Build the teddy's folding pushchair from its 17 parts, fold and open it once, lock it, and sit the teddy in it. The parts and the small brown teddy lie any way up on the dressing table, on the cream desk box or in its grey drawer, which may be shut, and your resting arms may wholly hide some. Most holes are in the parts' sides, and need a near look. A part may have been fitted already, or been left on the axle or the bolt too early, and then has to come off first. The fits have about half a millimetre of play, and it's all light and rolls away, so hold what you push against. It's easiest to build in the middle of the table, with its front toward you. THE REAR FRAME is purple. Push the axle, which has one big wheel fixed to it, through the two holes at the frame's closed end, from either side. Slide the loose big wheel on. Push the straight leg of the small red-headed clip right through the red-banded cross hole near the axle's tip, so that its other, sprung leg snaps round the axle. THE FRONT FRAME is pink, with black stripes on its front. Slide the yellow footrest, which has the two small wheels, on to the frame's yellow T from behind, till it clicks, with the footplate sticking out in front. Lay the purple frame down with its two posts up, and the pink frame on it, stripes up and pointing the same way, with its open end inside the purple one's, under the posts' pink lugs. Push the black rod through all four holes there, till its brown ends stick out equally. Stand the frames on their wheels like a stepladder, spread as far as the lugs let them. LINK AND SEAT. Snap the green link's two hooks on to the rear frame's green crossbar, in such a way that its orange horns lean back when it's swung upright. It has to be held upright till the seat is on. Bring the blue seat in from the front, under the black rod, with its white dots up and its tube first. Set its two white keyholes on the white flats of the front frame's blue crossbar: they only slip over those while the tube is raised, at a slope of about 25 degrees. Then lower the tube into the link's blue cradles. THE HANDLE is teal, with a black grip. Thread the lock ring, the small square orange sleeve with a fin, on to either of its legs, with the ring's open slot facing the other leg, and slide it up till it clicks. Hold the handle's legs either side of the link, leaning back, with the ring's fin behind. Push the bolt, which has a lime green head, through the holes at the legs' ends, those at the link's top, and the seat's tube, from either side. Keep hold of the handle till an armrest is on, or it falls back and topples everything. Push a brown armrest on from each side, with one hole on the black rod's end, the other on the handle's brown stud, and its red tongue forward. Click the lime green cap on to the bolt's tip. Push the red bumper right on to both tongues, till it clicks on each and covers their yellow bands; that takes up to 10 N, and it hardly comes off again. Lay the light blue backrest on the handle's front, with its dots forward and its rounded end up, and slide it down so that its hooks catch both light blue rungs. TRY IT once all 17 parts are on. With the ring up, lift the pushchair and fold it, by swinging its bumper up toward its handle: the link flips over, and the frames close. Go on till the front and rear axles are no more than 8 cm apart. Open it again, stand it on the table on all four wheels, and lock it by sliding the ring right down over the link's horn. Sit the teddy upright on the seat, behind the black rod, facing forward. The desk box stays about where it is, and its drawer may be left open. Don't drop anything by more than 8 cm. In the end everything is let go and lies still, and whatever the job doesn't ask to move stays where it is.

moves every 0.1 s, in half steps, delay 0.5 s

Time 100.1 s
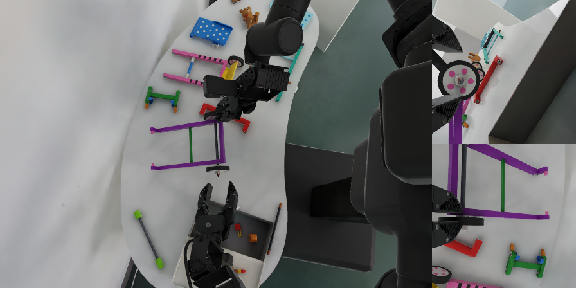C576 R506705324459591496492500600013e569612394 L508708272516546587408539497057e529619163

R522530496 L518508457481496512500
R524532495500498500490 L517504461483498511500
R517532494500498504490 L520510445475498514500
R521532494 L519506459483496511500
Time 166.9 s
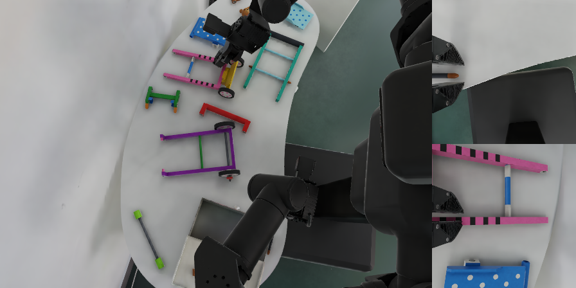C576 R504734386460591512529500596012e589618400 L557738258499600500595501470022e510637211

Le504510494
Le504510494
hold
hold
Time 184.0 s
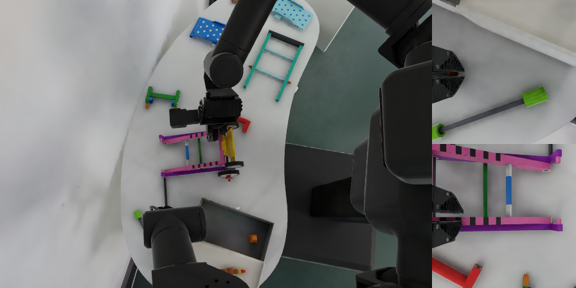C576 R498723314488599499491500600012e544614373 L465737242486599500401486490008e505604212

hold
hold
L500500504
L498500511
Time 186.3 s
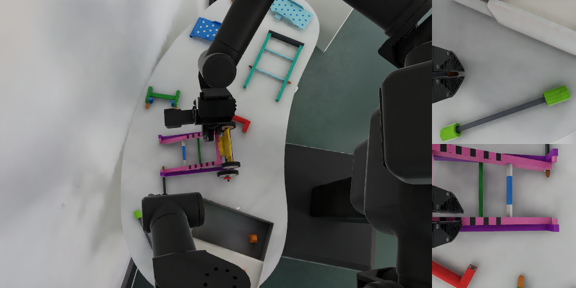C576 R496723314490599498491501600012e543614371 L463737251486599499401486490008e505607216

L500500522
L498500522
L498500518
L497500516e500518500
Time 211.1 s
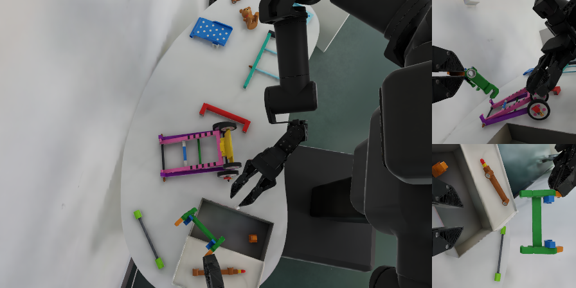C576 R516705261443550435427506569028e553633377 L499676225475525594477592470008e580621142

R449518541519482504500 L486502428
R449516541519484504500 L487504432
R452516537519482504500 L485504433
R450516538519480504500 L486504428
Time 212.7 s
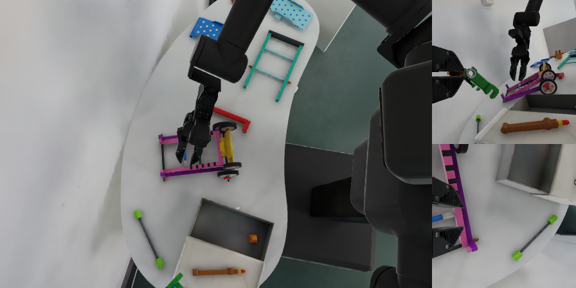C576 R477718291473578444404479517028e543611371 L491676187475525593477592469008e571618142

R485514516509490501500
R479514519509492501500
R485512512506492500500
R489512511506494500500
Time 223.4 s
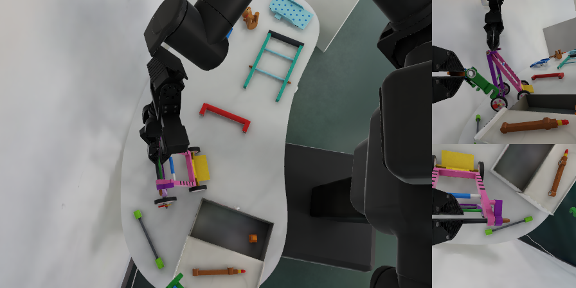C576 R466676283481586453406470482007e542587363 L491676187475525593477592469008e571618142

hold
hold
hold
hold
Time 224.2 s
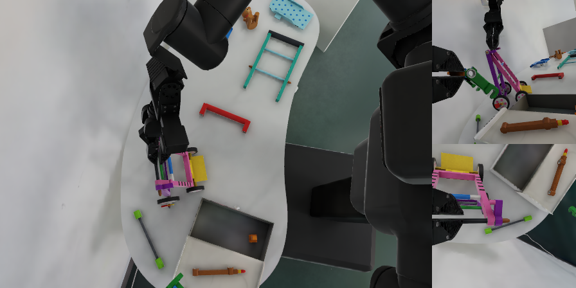C576 R466675282481586453406469482007e542587363 L491676187475525593477592469008e571618142

hold
hold
hold
hold
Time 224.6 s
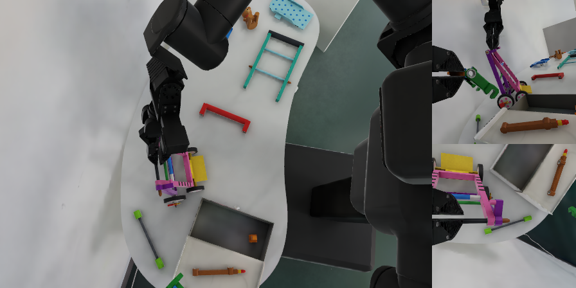C576 R466675282481586453406469482007e542587363 L491676187475525593477592469008e571618142

R497502499
R496506500
R526510505
R557514510
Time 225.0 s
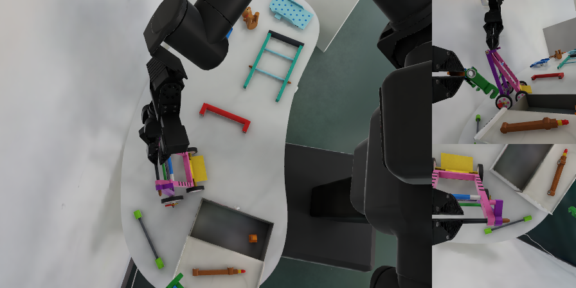C576 R466675282481586453406469482007e542587363 L491676187475525593477592469008e571618142

R574514515
R572516516
R568518517
R557518515
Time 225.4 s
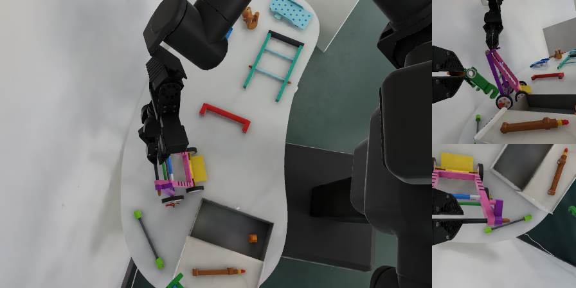C576 R466675282480586453407469482007e542587364 L491676187475525593477592469008e571618142

R547516512
R538514509
R533514509
R527514509
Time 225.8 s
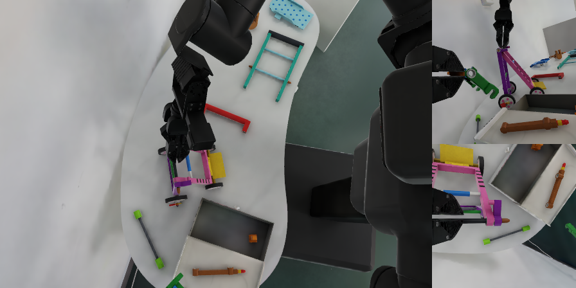C576 R478677284480586452407468482007e547585370 L491676187475525593477592469008e571618142

R518510508
R513510506
R513510506
R515512507
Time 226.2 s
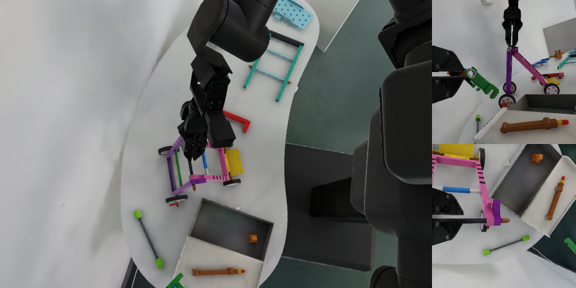C576 R487679286480586452407468482007e551584375 L491676187475525593477592469008e571618142

R515512507
R515512507
R513510506
R506508504
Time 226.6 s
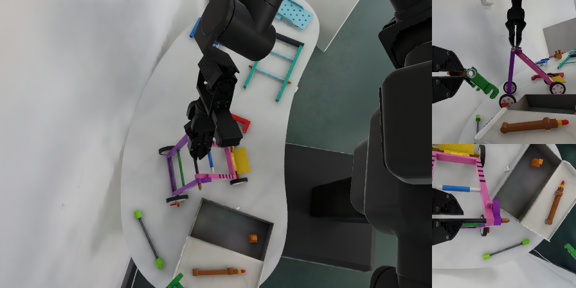C576 R490680286480586452407469482007e552585376 L491676187475525593477592469008e571618142

R501506504
R501506504
R501506504
R501506504
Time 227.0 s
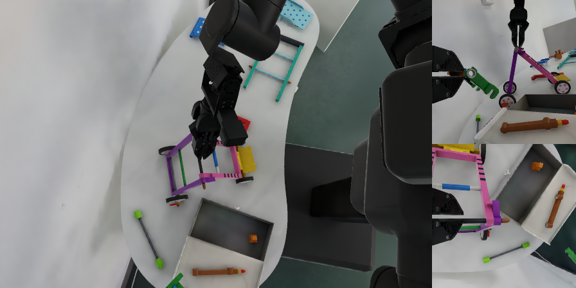C576 R493682287480586452407469482007e553585377 L491676187475525593477592469008e571618142

R501504504
R501504502
hold
hold
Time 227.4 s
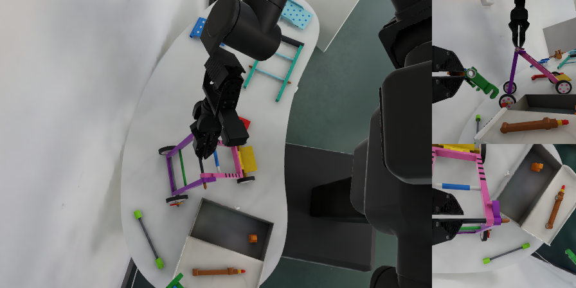C576 R493682287481586452407469482007e553585377 L491676187475525593477592469008e571618142

hold
hold
L492500531501506502494
L486500559500512504494
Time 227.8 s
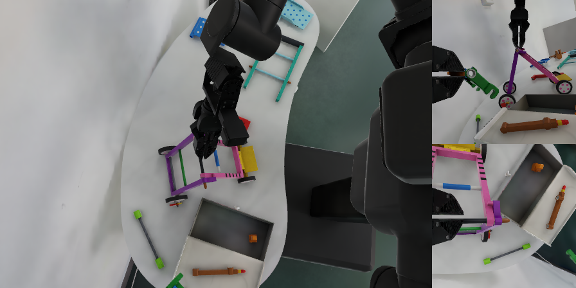C576 R493682287481586453407469482007e553585377 L491676187475525593477592469008e571618142

L483498575500516504494
L489498549501510504494
L489498549501510504494
L487500561500512504494
L484498577500516504494
L491500548501510502494
L492502548501510502494
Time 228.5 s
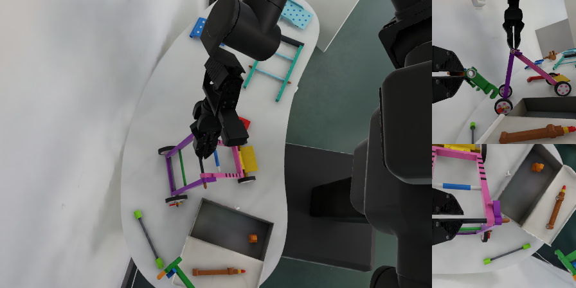C576 R493682287481586453407469482007e553585377 L489677197481525595473592470008e566617143

L488504560499512503494
L485500574500516504494
L492500548501510502494
L492504548501510502494
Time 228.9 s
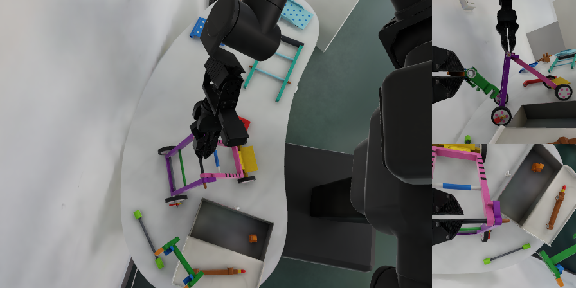C576 R493682287481586453407469482007e553585377 L486676209488525596468591473008e558615145

L487504561499512503494
L483500573500514504494
L489500545501508502494
L489502545499510503494
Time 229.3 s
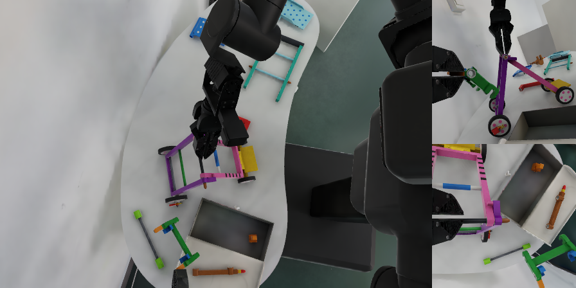C576 R493682287481586453407469482007e553585377 L483676221496525597463590476008e549613149

L483504558500512504494
L481498574500514504494
L489500545501508502494
L487500545501510504494
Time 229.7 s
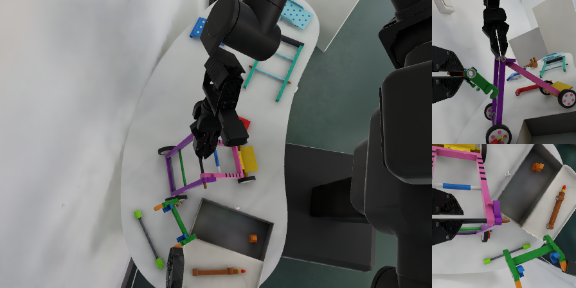C576 R493682287481586453407469482007e553585377 L480676232502525597460589478008e541612153

L483504558500512504494
L481498575500514504494
L485498546501508502494
L488502543499508503494
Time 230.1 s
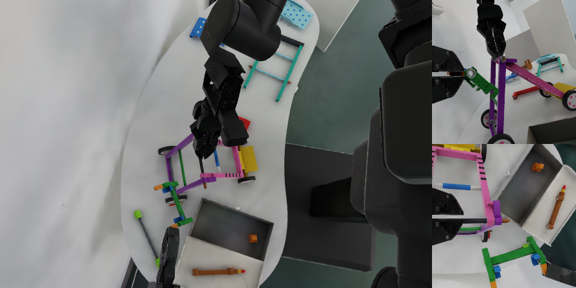C576 R493682287481586453407469482007e553585377 L478677243510525596457588481008e532611159

L486504548499510503494
L488500554500510504494
L488502541500508504494
L490502531501506502494e476494537
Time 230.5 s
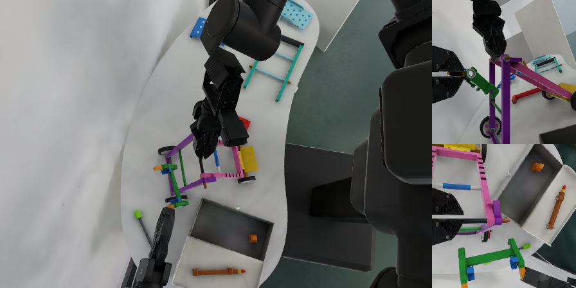C576 R493682287481586453407469482007e553585377 L475677255517525595453587485008e523611167

L494500519e486492525
L498508507496502500494
L498512507494502500494
L500512511494504500494
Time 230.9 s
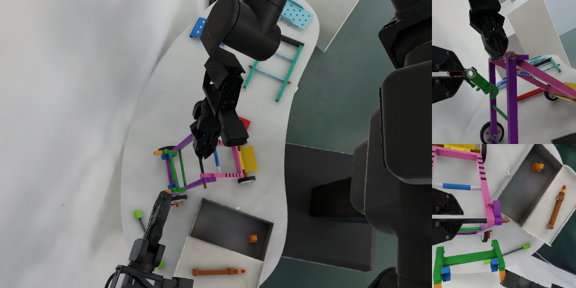C576 R493682287481586453407469482007e553585377 L473677264522527594450586487008e517611175

L501510508496504500494
L502512506496502500494
L502514506494502500494
L502514506496502500494
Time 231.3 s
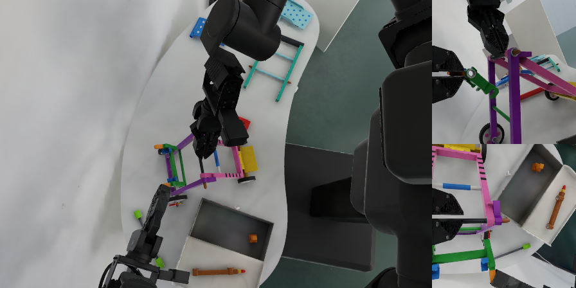C576 R493682287481586453407469482007e553585377 L472679268525528593450586488008e514611180

L501506504
hold
hold
hold
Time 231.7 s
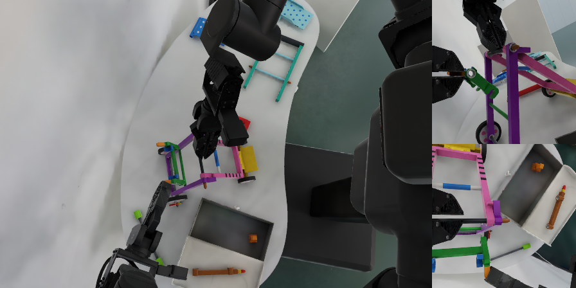C576 R493682287481586453407469482007e553585377 L472681270527531591450585486008e513610183

L504510499499504496494
L506518498498506494494
L504516499
L501508497
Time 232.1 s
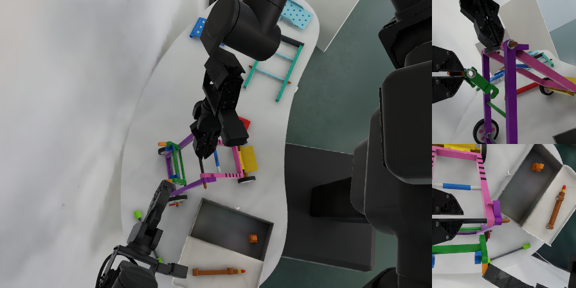C576 R493682287481586453407469482007e553585377 L473682270528532591450585485008e512611184

L499504503
L500506506504500500494
L503510503509498501494
L506516498511496502494
L511522494509496501494
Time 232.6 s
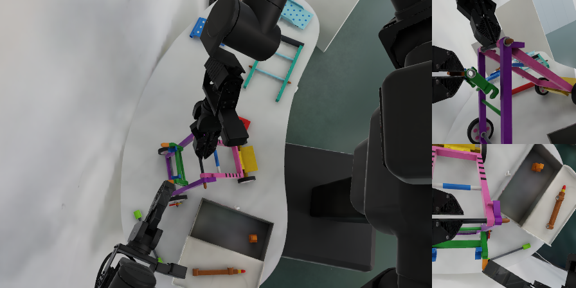C576 R493682287481586453407469482007e553585377 L473684270531532590451586486008e511612187

L515528494
L514530497
L513528500
L511526500
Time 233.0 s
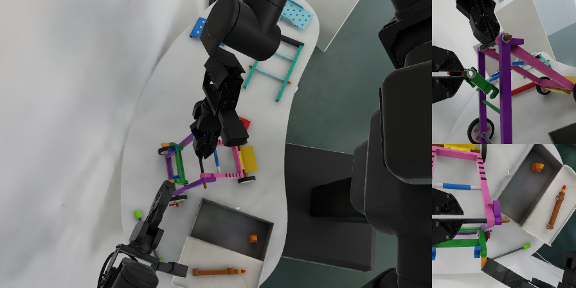C576 R493682287481586453407469482007e553585377 L473686270530529591451586488008e511614186

L508522499
L506514498
L504512499500500504494
L504514500498500507494
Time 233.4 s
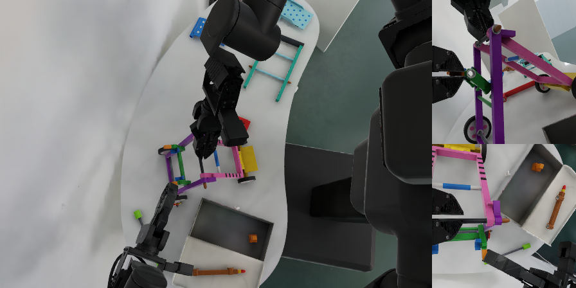C576 R493682287481586453407469482007e553585377 L475691270528526592451586491008e512618184

L508516499500500506494
L506510500
L504504499497500510494
L504502499496500517494
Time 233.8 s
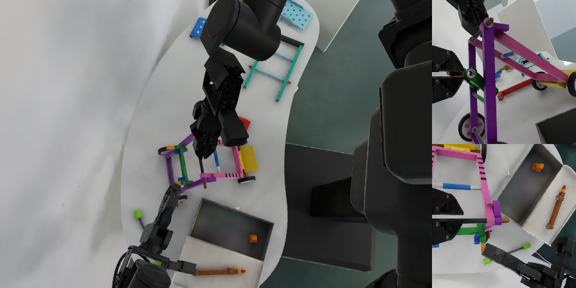C576 R493682287481586453407469482007e553585377 L477694270528526592450586491008e513619185

L502500499494500519494
L499496498495500521494
L497498497497500514494
L495498498
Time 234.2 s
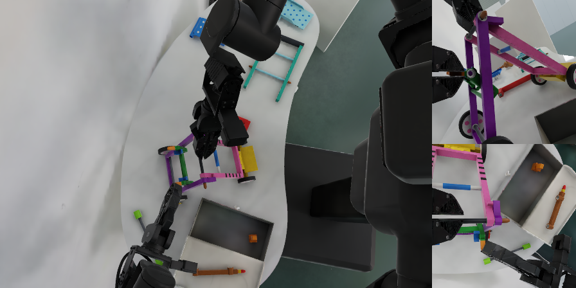C576 R493682287481586453407469482007e553585377 L477696270527528592446584491008e514620183

L497500497
L497500497
L497500497
L497500497
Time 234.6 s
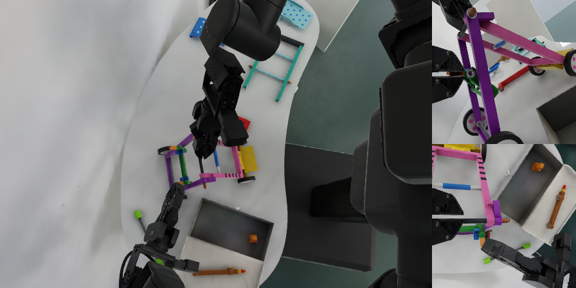C576 R493682287480586453407469482007e553585377 L478696270523533591436576489008e516617179

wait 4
R503500501500500500517
R503500501500500500517
R503500501500500500514
R499494496498498501505
R498494494
R497494497
R497496497
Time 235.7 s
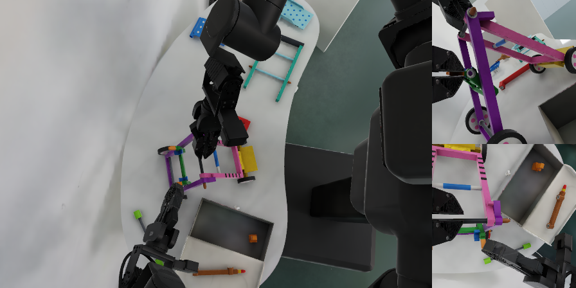C576 R493683288481586453406469482013e553585377 L478696270523534591435575488008e516617178

R497496499
R497496499
hold
hold
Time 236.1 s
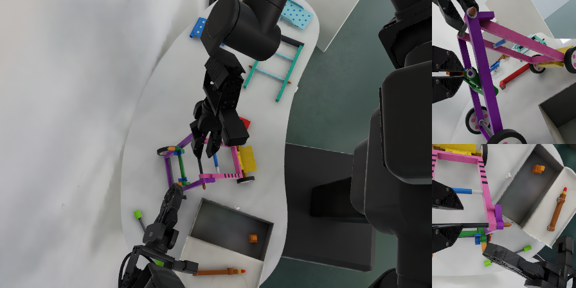C576 R494683288481586453406470482022e553585377 L477696270522534591435575488008e516617178

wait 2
R502488506
R505476513
R511454524
R516440530
R506414521503502497511
R498396507507502491511
R487380494508500493509
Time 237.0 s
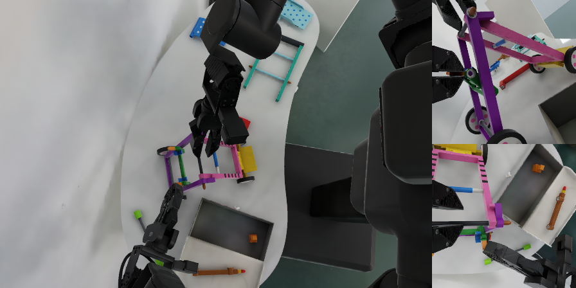C576 R493681288481586453407469482022e555584378 L477696270522534591435575488008e516617178

R483380494508500493500
R467392487511500485500
R452400480516500481500
R441460473516500481500
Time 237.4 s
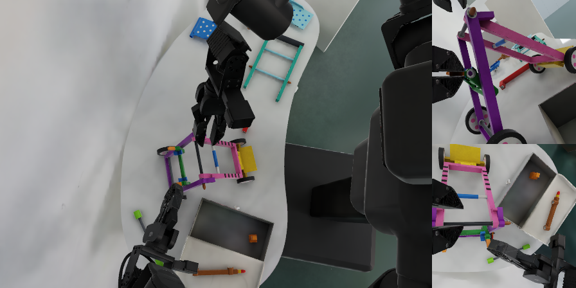C576 R496668293484587454405473482028e561578381 L477696270522534591435575488008e516617178

R440514471513502482500
R454544479512502481500
R472558487508500486500
R484570491505500492500
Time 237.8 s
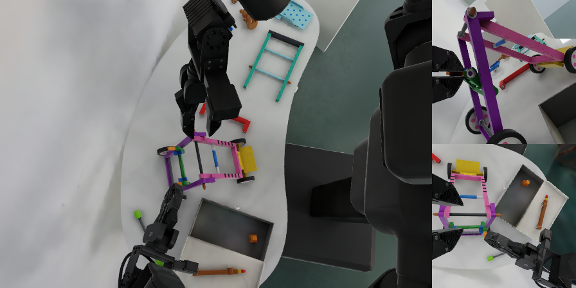C576 R492645292494592461403486480034e560568372 L477696270522534591435575488008e516617178

R490582497505502492500
R495554498504500494500
R500554500e478536500
R498564501503500497500e477544500
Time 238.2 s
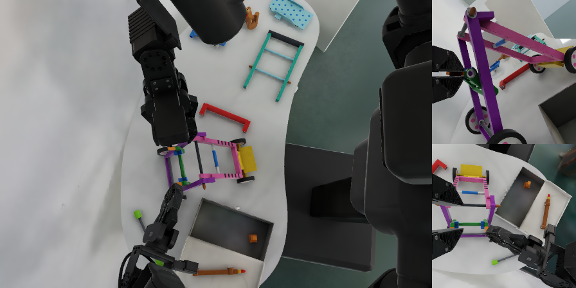C576 R482646287505595469402499479034e549567356 L477696270522534591435575488008e516617178

R506582498503500492500
R503552497
R501552497500500496500
R497564499500500496500
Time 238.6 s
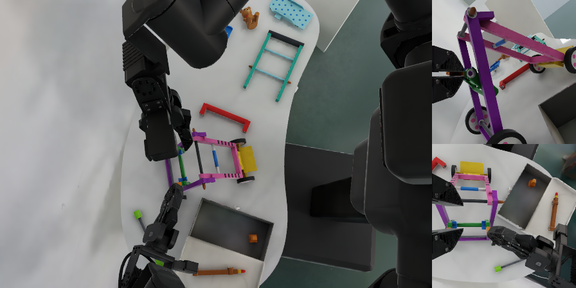C576 R480658286509596472402503480034e543573352 L477696270522534591435575488008e516617178

R504584500504500494500
R504556500
R504554500502500495500e485544499
R498564501e482556498
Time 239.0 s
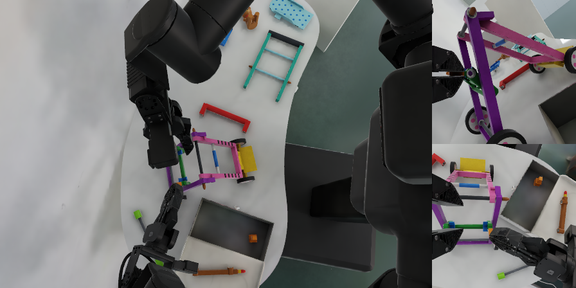C576 R479669286511596473402506480034e539580352 L477696270522534591435575488008e516617178

R507576495502502493500
R503552497
R503544497
R500542500501500497500
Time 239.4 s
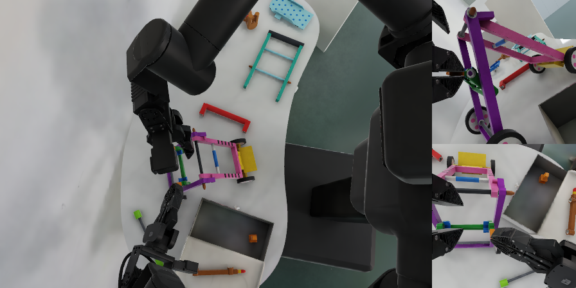C576 R479680286513596475402508480034e536586350 L477696270522534591435575488008e516617178

R504542500e492540497
R504534500e494538500
R505526496500500496500
R502522499
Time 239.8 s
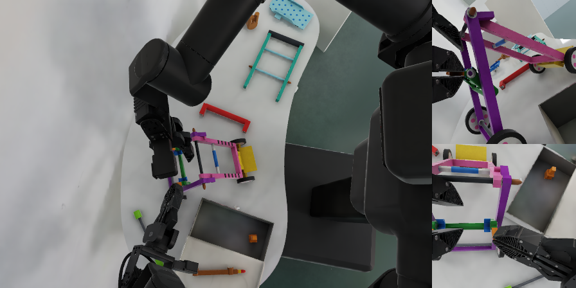C576 R479691286515596476403511480034e533595349 L477696270522534591435575488008e516617178

R501520497
R504520499
R502520499
R502520499e499526503
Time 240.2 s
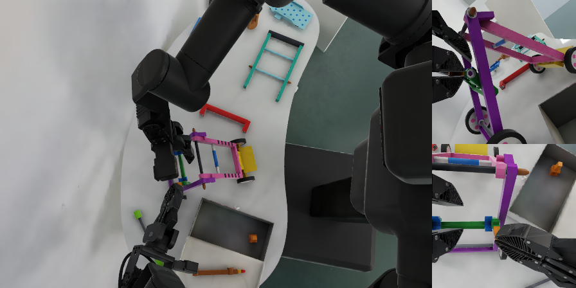C576 R479698286516596477403512480034e532600348 L477696270522534591435575488008e516617178

R504514500e500526504
R507506495
R505502496
R504504499
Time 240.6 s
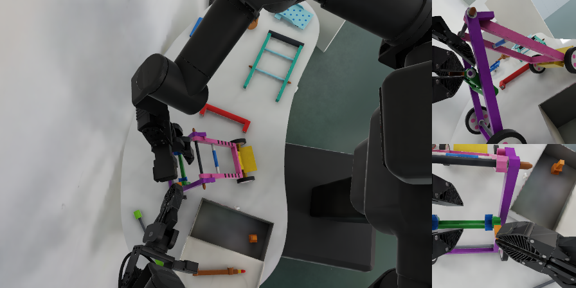C576 R479701286517596477403513480034e531603347 L477696270522534591435575488008e516617178

R504504499
R504504499
hold
hold
